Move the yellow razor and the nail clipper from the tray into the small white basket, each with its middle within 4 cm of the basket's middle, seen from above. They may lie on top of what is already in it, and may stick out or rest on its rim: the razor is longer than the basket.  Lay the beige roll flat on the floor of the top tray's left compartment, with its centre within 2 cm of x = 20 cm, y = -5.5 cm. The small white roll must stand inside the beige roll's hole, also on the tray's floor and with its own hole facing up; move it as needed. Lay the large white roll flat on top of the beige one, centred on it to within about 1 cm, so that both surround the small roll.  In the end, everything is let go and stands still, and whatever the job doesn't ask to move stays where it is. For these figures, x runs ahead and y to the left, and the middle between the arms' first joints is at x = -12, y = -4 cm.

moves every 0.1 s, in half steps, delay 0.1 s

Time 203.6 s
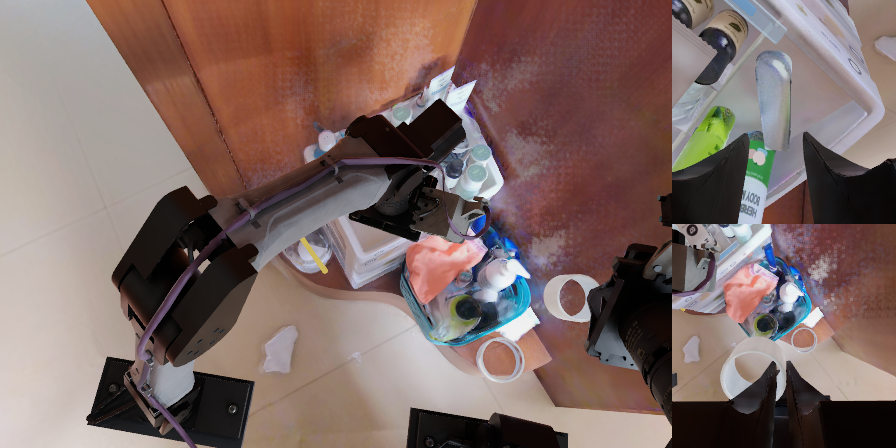C572 R563624274513570570598500482007 L515687318517598510466515407041

R495496497 L506528498501508502500
R495496497 L504532499501508502500
R495496497 L501530502501506504500
R497496497 L499526504501504504500
R497496497 L497524505504502505500
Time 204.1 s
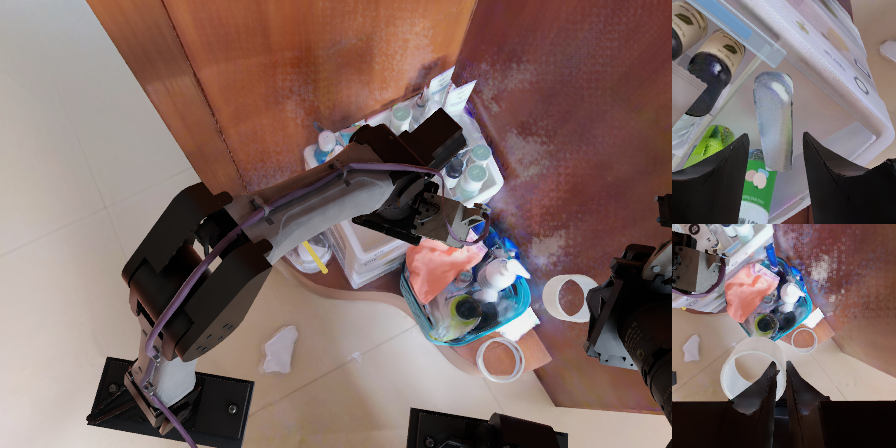C572 R563624274512570570599500483007 L516692319518598510464515408041

R499498496 L494518506504500505500
R499498498 L492516507506500506500
R499498496 L497516503501500504500
L503518495498500501500
L503512495
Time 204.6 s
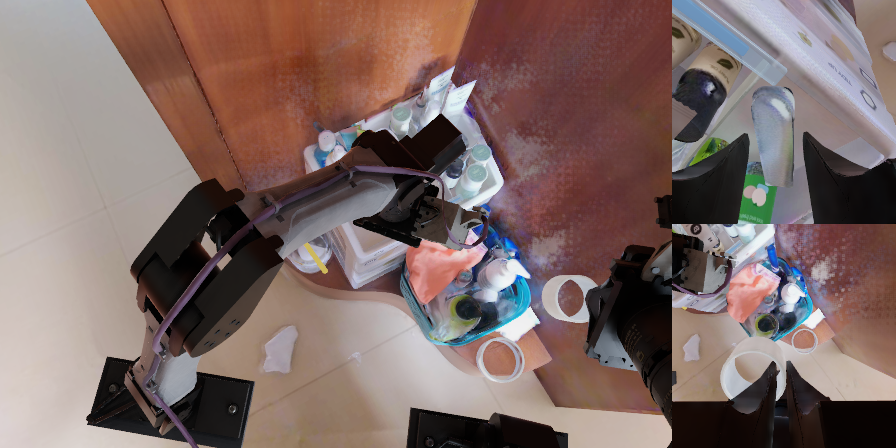C572 R563624274511570571599500484007 L517696319517598510464516408041

L501506496
L499504496498500501460
L499504498498500501460
L497504499498500501476
L497504497498500501477
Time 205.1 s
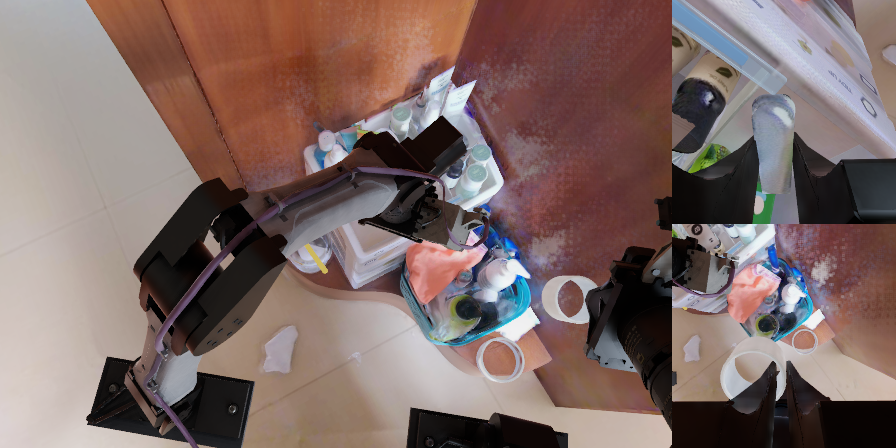C572 R563623274511570571599500484007 L517696319517598510464516408023

L497504497498500501477
L497504497
L505478503503500497490
L513452508506500492490
L514436506508500493490
L516422505508498493490
L521392508514498491490
L524366509518498490490
R495502506500502500494 L530348501519498488490
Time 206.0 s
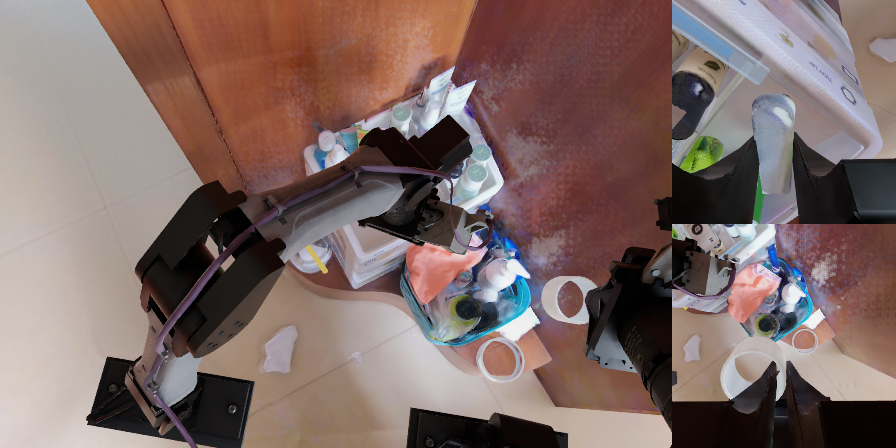C572 R563623274511570571599500484007 L517694316514599506463511408023

R490506509498504501494 L536336493521498485490
R485516519498508501494 L496384466527522485490
R486524528496516501494 L450434440533544485490
R482532537494524502494 L408468422537560491490
R481536546494530502494 L399480418537568492490
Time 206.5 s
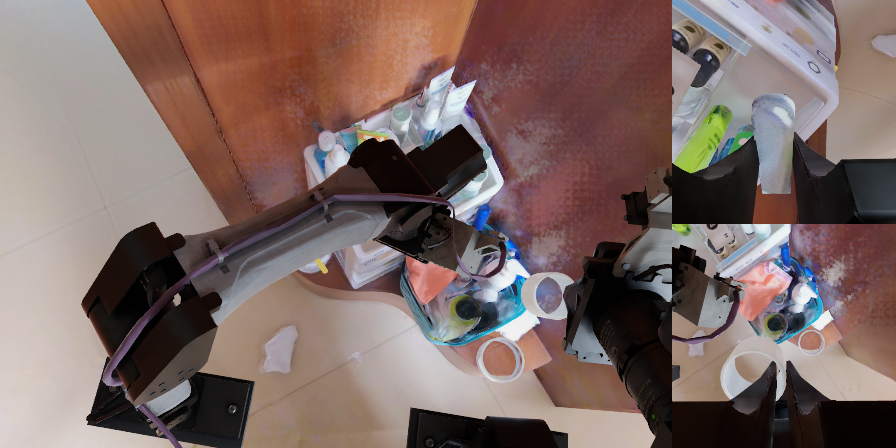C572 R557625276507571571599501489007 L515678306521597512453521414023

R465554568492538502494 L403506444539566486490
R450566583492544502494 L401530466540562479490
R440576590492548500494 L411564509535544479490
R441576592494552500494 L420586546527528479490
R436562598501552504494 L437598560517518482490
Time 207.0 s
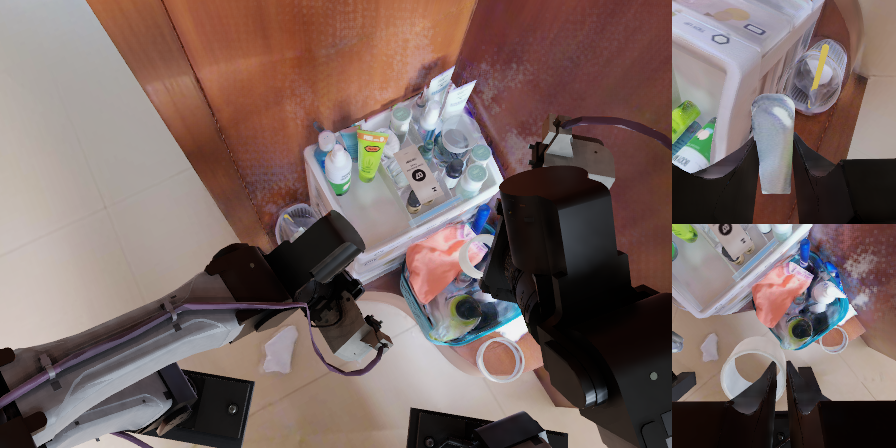C572 R544638290514578562597500478007 L495688298540589524434546440023

R432546603506552506494 L444602549510516486490
R434538596508546506494 L459602542507514489490
R434530596511542507494 L466598540505514490490
R441536586513536507494 L485588553507512489490
R444546582512532505494 L498582568511512488490
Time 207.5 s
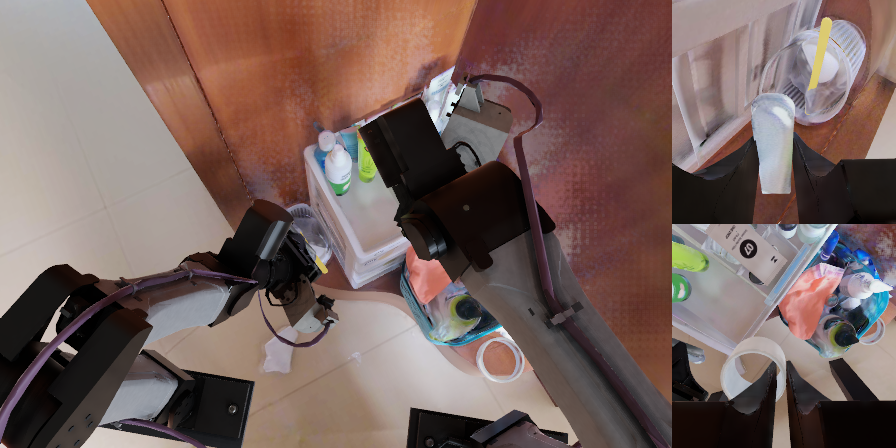C572 R530653307526582551590499456007 L484711310550582530439557446023

R457570564506526500494 L505586561508510493490
R466590553503522497494 L508590558505508496490
R477598541505516496494 L512562553507506496490
R486608529503512495494 L510538545509504495490
R496596514500508492494 L508516537510504497490
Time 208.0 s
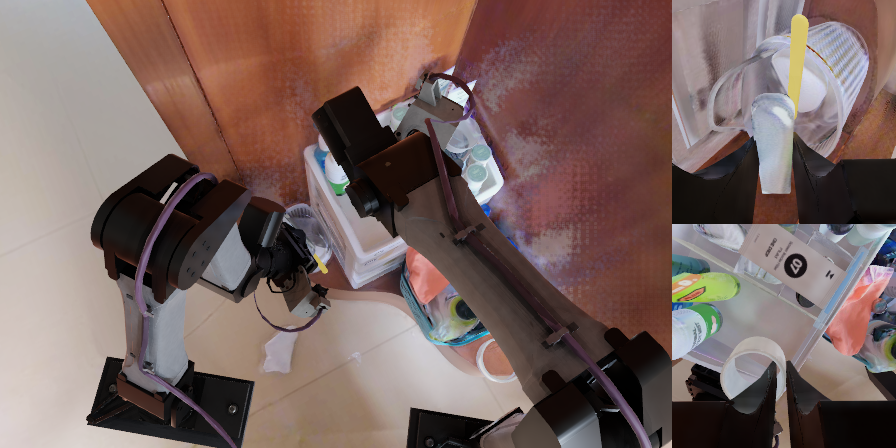C572 R521669318529583548585502447007 L484731318553580528439559447023

R502580508500506492494 L507508536510502497490
R504558505500506494494 L504500534510502497490
R504546505500506494494 L503496535510500497490
R506536505501504496494 L502500508504500499490
R508530504501504496494 L501506483496502499490
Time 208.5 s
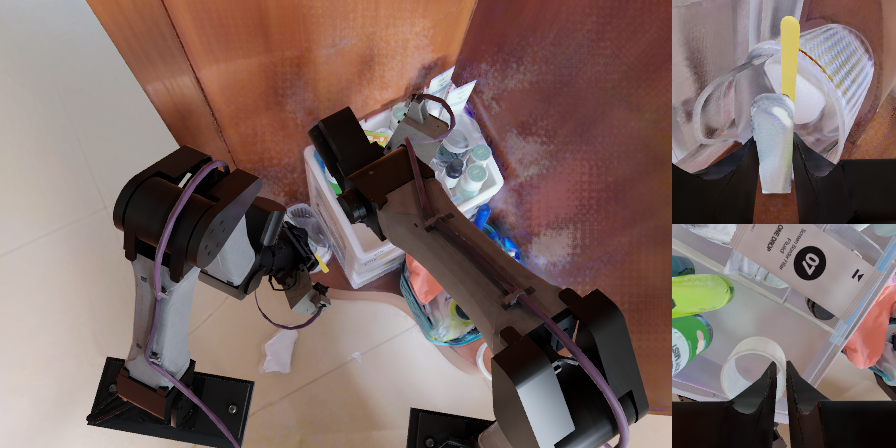C572 R520681320529583547584501446007 L485735320554579529439560449023

R507524502502504493494 L498506482
R505522503503506491494 L495506485
R507520502503506491494 L496506489
R507518502503506491494 L495504491
R507514502504506492494 L495504491
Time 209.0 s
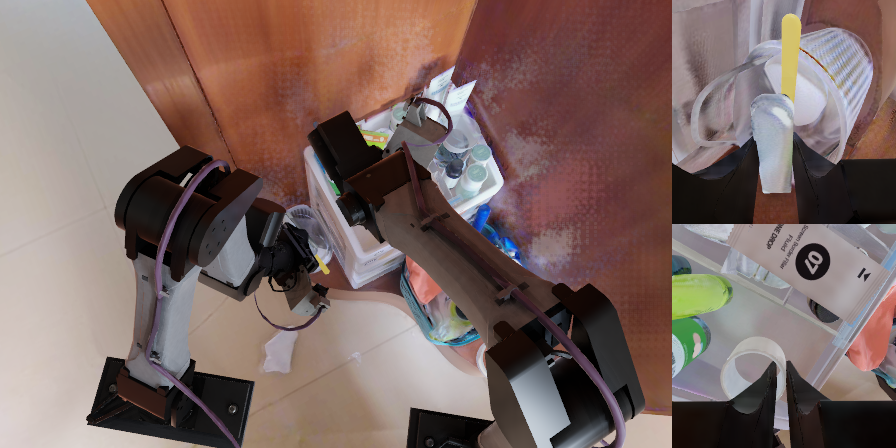C572 R519683320530583547584501445007 L485735319555579528439560449023

R505514503504506492494 L495504491
R505514503504504492494 L495504491
R507514502504504492494 L495504491
R507514502504504492494 L495504491
R507514502504504492494 L494504494
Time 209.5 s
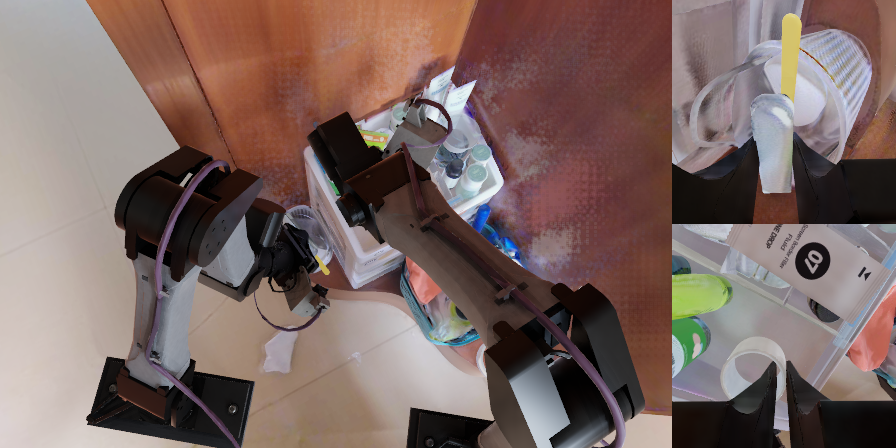C572 R519683319530583547584501445007 L485735319555579527439560449023

R506512505504504492494 L497504497
R508510504504504492494 L497502497
R508510504504504492494 L495504497
R506510505504504492494 L495504497
R506510505504504492494 L497502497
R508510504504504492494 L495504497
R508510504504504492494 L495504497
R507510502504504492494 L497504497
R508510504504504492494 L495504497
R508510504504504492494 L495504497
R508516506503506491494 L495504497499498503514
R508522506505506488494 L494504495499498503513
R509530508505508488494 L495504497499498503511
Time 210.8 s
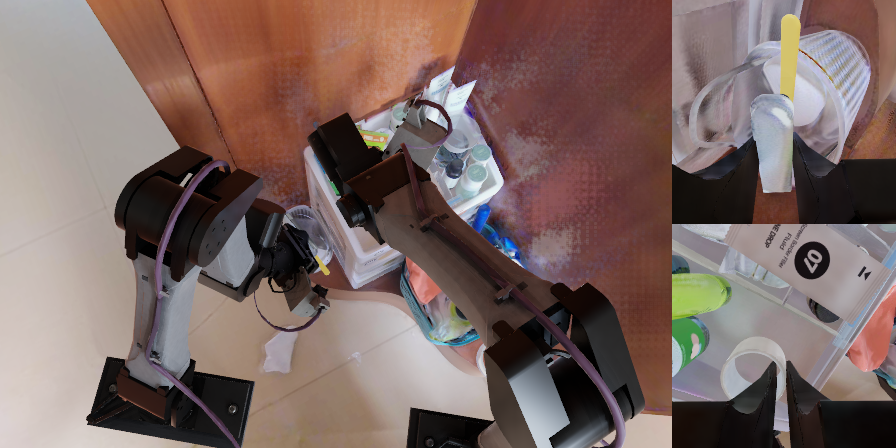C572 R520684319530583547584501445007 L485735318555579527439560448029

R509534510506508486494 L499500504
R510538505504508486494 L500498508
R509538503505508488494 L500498508
R509534503503506491494 L500498508
R511530503504506492494 L500498508
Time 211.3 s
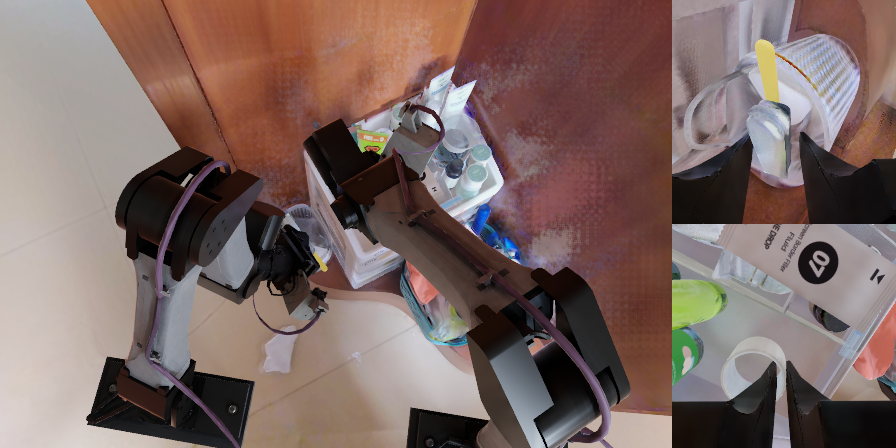C572 R520688320533582547583499444007 L484736317555580526439559447035

R509528501503504491494 L500498508
R509528501503506491494 L500498508
R509524501503506491494 L500498508
R509518501503504491494 L500498508
R509514501503504491524 L502498508
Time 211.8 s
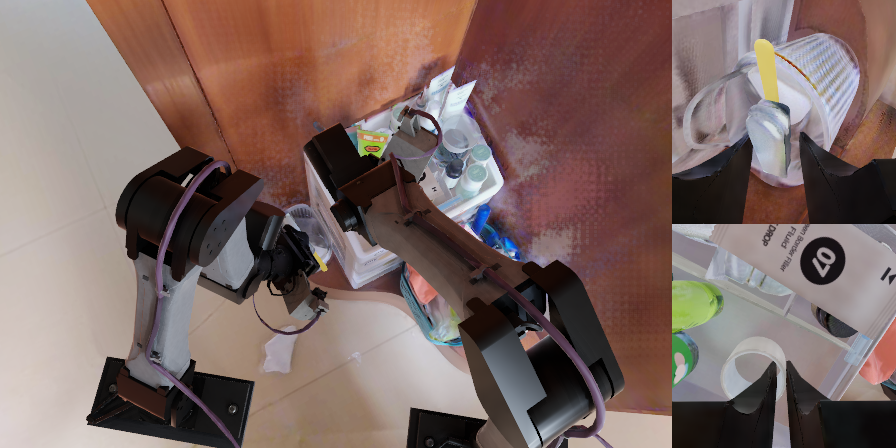C572 R520691321533582547582499443007 L484736317554580526439559447035

R509514501503504491524 L502498508
R509514501504504492518 L502498508
R507514502504504492500 L502496508
R508514500503504491500 L502496508
R509512501503504491500 L502496508
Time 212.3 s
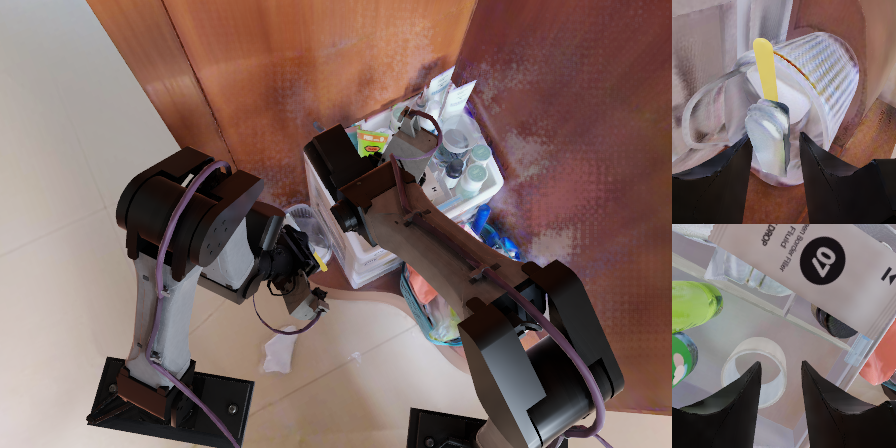C572 R520691320533582547582499443029 L484736317554580526439559447035

R501488510509504495500 L502496508
R495464518514504498500 L502496508
R495456516514504498500 L502496508
R495446516514504498500 L502496508
R493424517516504499500 L503480510504500499500
R493404517517506501500 L503464510506500498500
R490376516520506502500 L499434504508498500500
R488358516520506502500 L494408500513498500500
